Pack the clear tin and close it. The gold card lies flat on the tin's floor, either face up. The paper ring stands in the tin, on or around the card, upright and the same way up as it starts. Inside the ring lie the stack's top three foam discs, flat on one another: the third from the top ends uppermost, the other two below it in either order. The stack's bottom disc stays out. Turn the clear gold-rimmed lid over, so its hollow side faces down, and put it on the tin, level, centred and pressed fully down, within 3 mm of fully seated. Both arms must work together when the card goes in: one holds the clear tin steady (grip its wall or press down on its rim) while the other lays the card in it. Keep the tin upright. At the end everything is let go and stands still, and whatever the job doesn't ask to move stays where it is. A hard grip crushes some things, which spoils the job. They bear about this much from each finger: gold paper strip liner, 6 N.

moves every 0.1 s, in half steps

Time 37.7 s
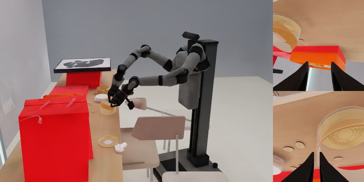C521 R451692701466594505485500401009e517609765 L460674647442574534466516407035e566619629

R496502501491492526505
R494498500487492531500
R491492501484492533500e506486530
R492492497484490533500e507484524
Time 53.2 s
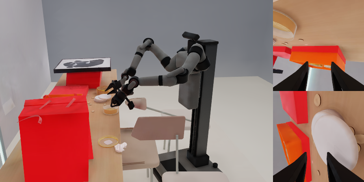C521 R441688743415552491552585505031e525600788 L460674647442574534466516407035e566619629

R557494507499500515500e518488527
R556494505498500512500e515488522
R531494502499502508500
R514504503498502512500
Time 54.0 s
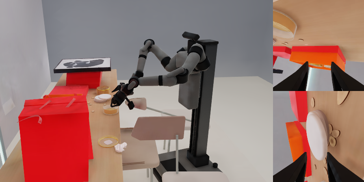C521 R452692746408539491539592503031e528603794 L460674647442574534466516407035e566619629

R502508494e491496484
R499512496501500503500
R500516500
R501520503499500502500
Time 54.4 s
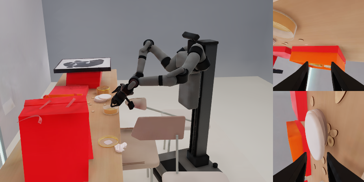C521 R452694745408537491537593503031e526604792 L460674647442574534466516407035e566619629

R499516497
R499510497e490496480
R499502496e490490481
hold
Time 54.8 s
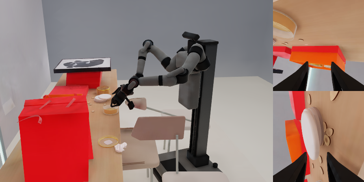C521 R452696744408537490537593503031e525604790 L460674647442574534466516407035e566619629

hold
hold
hold
hold
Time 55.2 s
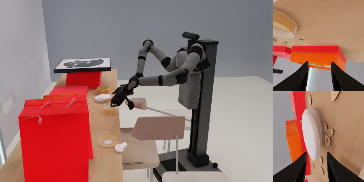C521 R452696745407536490536593503031e525604790 L460674647442574534466516407035e566619629

hold
R487508502
R471514503
R468512499
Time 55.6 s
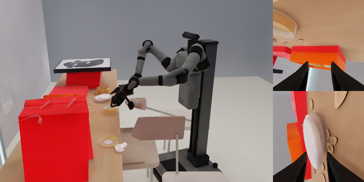C521 R448697747407536492536593503031e524604788 L460674647442574534466516407035e566619629

R477510492
R483502488
R486500491e491498482
R495504490500498500493e493496485
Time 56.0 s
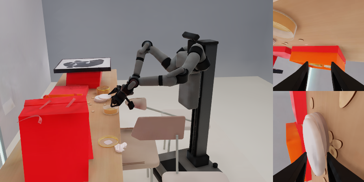C521 R445697745407536491536593503029e523605786 L460674647442574534466516407035e566619629

R498500493500500500493
R498494499500500500486
R498490499500500500490
R498484499500500500487
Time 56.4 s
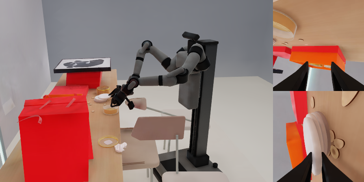C521 R444696745407535491535594503011e523604785 L460674647442574534466516407035e566619629

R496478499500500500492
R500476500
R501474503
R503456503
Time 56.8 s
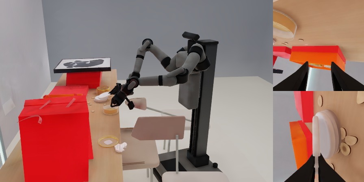C521 R444690744407535491535594503005e524600786 L460674647442574534466516407035e566619629

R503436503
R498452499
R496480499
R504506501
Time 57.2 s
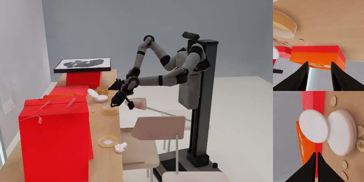C521 R443682744406534490534594503003e526595787 L460674647442574534466516407035e566619629

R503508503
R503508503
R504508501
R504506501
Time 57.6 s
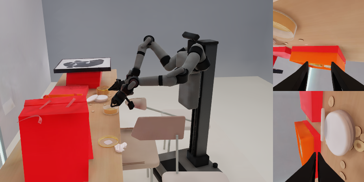C521 R444683744407535491535594503003e526595787 L460674647442574534466516407035e566619629

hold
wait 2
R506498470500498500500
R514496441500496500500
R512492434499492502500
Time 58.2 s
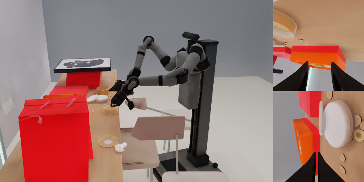C521 R445683738407536490536593503003e525596785 L460674647442574534466516407035e566619629

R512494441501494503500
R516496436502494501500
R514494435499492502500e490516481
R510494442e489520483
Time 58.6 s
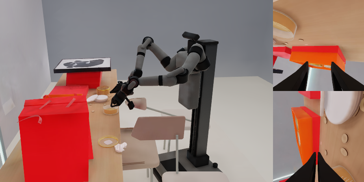C521 R449682726408537486536593505003e523596780 L460674647442574534466516407035e566619629

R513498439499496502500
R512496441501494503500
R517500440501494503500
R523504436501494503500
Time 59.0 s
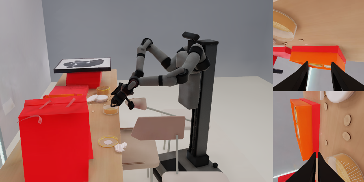C521 R452682714408537484536593505003e521599775 L460674647442574534466516407035e566619629

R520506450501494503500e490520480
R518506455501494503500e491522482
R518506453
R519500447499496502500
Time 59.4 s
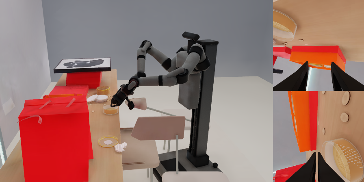C521 R456684705409537482536593507003e519602770 L460674647442574534466516407035e566619629

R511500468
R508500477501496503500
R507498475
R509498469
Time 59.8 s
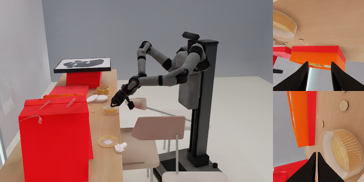C521 R458684700409537480536593508003e518603766 L460674647442574534466516407035e566619629

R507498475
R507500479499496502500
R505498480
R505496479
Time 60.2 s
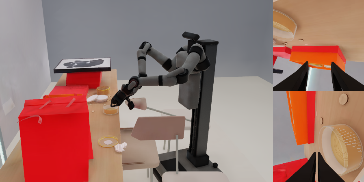C521 R460685697409537480536593508003e518604764 L460674647442574534466516407035e566619629

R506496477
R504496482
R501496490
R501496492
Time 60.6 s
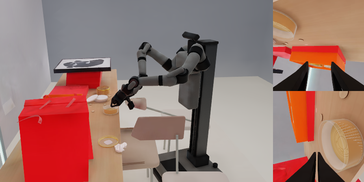C521 R460685695410537479536593508003e518604763 L460674647442574534466516407035e566619629

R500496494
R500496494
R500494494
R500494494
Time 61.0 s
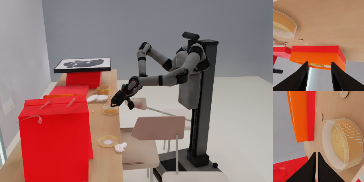C521 R460685695409537479536593508003e518605763 L460674647442574534466516407035e566619629

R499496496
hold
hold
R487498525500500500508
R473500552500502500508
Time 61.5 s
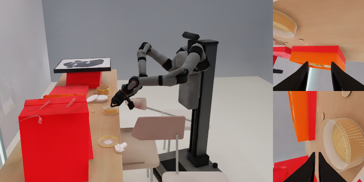C521 R459685697409536479535593508007e518604764 L460674647442574534466516407035e566619629

R465502570501506498506
R466498567
R469496563498504499500
R468498567
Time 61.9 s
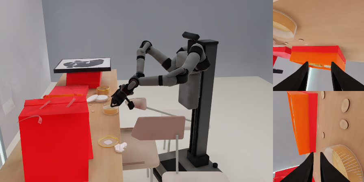C521 R453685710409536482536593507010e519603773 L460674647442574534466516407035e566619629

R469500563499504497510
R469500565499504497510
R469498563501504498506
R467502563501506498500
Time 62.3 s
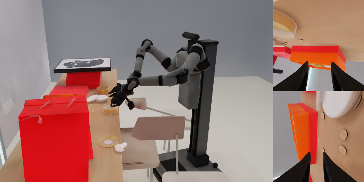C521 R446686723409538485537593506019e521602779 L460674647442574534466516407035e566619629

R464504560
R466504556499504497500
R458510553
R454512541500502500500
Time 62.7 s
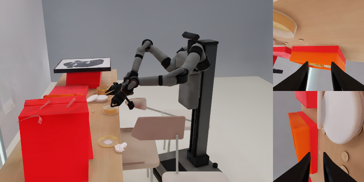C521 R438686733408537487537593504019e522602782 L460674647442574534466516407035e566619629

R458518542501504498500
R483522524
R486522516501502496500
R480518514
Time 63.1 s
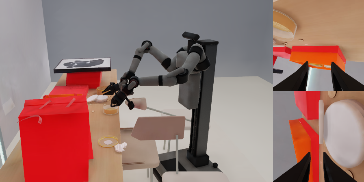C521 R432688738408538489538593503019e522605782 L460674647442574534466516407035e566619629

R479518516
R486518514
R491518514
R492516512
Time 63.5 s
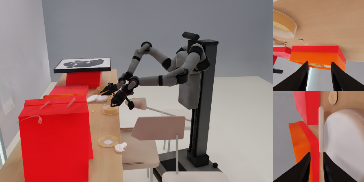C521 R428690740408538490538593503019e521606781 L460674647442574534466516407035e566619629

R492514510501500496500
R492514512e495502490
R492514512
R494512511
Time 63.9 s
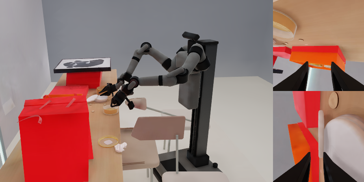C521 R426691742408538490538593503019e520607780 L460674647442574534466516407035e566619629

R500510506
R504510506
R504510506
R504510506
R504510506
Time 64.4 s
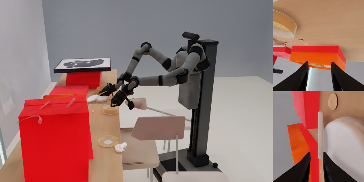C521 R426692742408538490538592503019e520607780 L460674647442574534466516407035e566619629

R503506503
R504504501
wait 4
R490504499
R480508495
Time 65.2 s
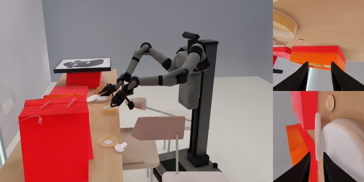C521 R425693743409539490539592503019e520608779 L460674647442574534466516407035e566619629

R479510495
R484510492
R486506491
R486500491
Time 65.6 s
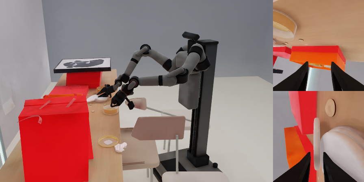C521 R421695744409540491539592504019e519611777 L460674647442574534466516407035e566619629

R489498490
R491498488
R496498488500500500487
R500498489500500500487
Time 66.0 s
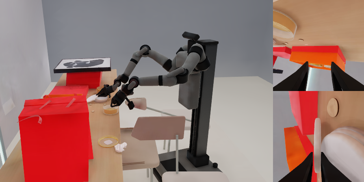C521 R420695743409540491539592504008e518611776 L460674647442574534466516407035e566619629

R501498492498500499495
R499496496
R499496496
R499496496
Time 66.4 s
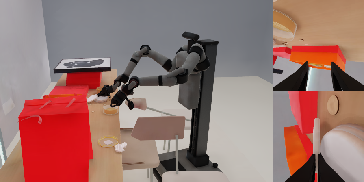C521 R420695742409540490540592504004e518611776 L460674647442574534466516407035e566619629

R499494497
R498490499
R504478499
R506464500
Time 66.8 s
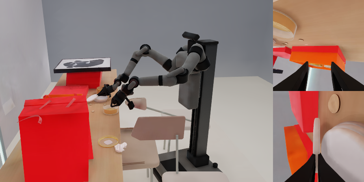C521 R421693742409540490540592504004e519609776 L460674647442574534466516407035e566619629

R518444504
R528432510
R515450505
R499476510
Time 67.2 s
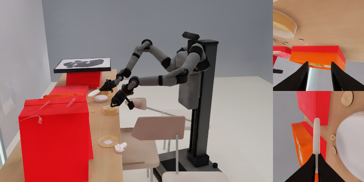C521 R425683741409540489540592503004e521601780 L460674647442574534466516407035e566619629

R499498510
R499500508
R499502508
R499502508
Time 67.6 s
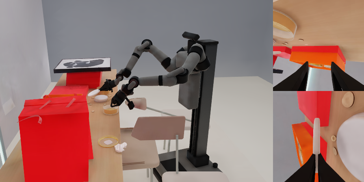C521 R425683741409540490540592503004e521601780 L460674647442574534466516407035e566619629

R498500506
hold
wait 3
R516498474501496503500
R529496447499492502500
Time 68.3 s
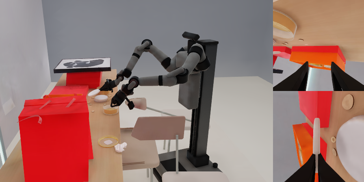C521 R427683740408539490539592505004e521601780 L460674647442574534466516407035e566619629

R533496435498490499500
R531490435497490501500
R533490435499490502500
R533492437500490500500
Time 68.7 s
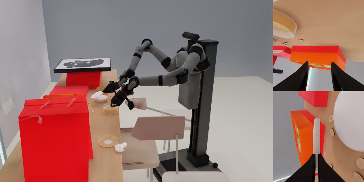C521 R433683728409538483538592507004e521600778 L460674647442574534466516407035e566619629

R531492437500490500500e497502490
R534492433499492502500e497506490
R535496436497492501500
R546512448499492497500
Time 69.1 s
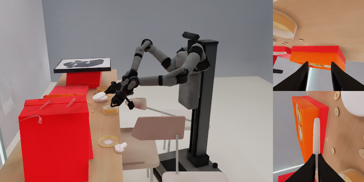C521 R439680717409536478535593509004e521600776 L460674647442574534466516407035e566619629

R552512448499490497500
R553510446499490497500
R552510448501490498500
R554510449500490500500
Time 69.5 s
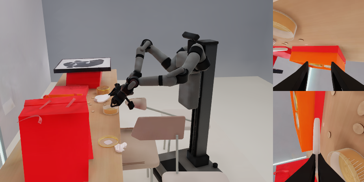C521 R449681707411536472534593511004e520601774 L460674647442574534466516407035e566619629

R551510452498492499500
R534510470
R526508475501496498500
R526506473501494498500
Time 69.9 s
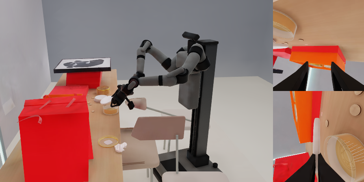C521 R455682701412535468533594512004e519602772 L460674647442574534466516407035e566619629

R530506470501494498500e498510495
R525506477e499512497
R521508482499496497500
R518506485
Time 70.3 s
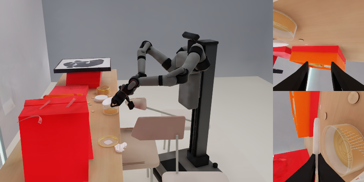C521 R458683698413536467533593513004e519603771 L460674647442574534466516407035e566619629

R519504483
R517502481
R519504483501496498500
R515504486
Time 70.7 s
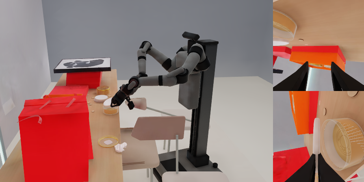C521 R460684696413536465533593514004e519603771 L460674647442574534466516407035e566619629

R512502489
R508500490
R507502492
R506502494
R506502494
R506502494
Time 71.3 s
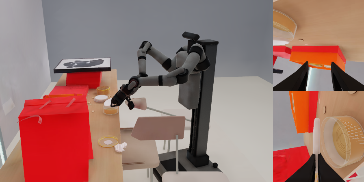C521 R461684695413536465533593514004e519603770 L460674647442574534466516407035e566619629

R504502495
hold
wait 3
R500514500
R500526500
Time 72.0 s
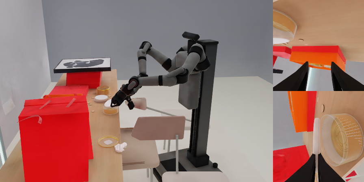C521 R462685695414536464534593514004e519604769 L460674647442574534466516407035e566619629

R500530500
R498518499
R493514502
R491514501
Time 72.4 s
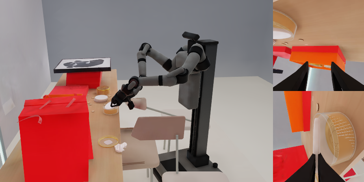C521 R462689694414537464534593514004e518607768 L460674647442574534466516407035e566619629

R491516501
R496512501
R493508502
R491508501
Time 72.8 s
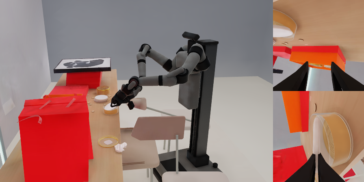C521 R461691694414537464534593513004e517608767 L460674647442574534466516407035e566619629

R493504502499500502512
R495500502499500502512
R495498502499500502507
R496498501
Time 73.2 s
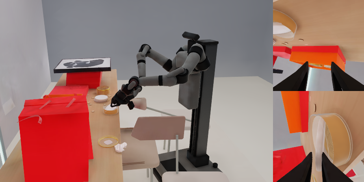C521 R461692694414537464534593513014e517609767 L460674647442574534466516407035e566619629

R497498501
R497498503
hold
hold
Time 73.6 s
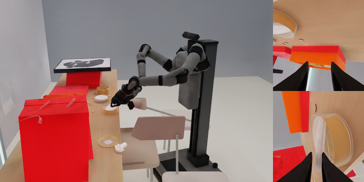C521 R461692694414536464534593513014e517609767 L460674647442574534466516407035e566619629

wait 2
R508496503
R514490507
R524482511
R527474514
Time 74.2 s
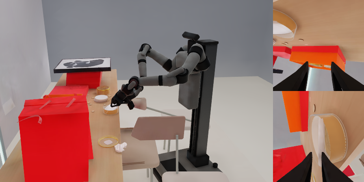C521 R465691696414536464534593514014e518608769 L460674647442574534466516407035e566619629

R498478531499514496500
R467488552500526489500
R459492549500524489500
R462494548500524489500e503484503
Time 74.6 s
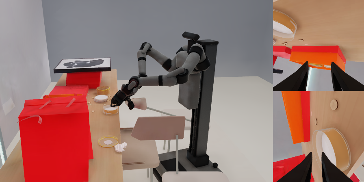C521 R460688704412540476540591508014e519606773 L460674647442574534466516407035e566619629

R461500556500530487500e502482501
R465498551500526489500
R466498548500524489500
R462504561501530485500
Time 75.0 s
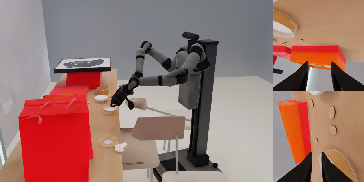C521 R452688714412547492547588500014e519604773 L460674647442574534466516407035e566619629

R464500553500526487500
R469500551500524487500e500488494
R465502558501528485500e498488489
R466498548500526487500
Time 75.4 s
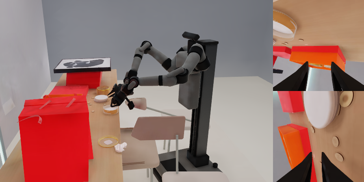C521 R444688725416553508553584490014e519603773 L460674647442574534466516407035e566619629

R468496542500524487500
R472504550500526487500
R472504550500524489500
R489504524499512491500
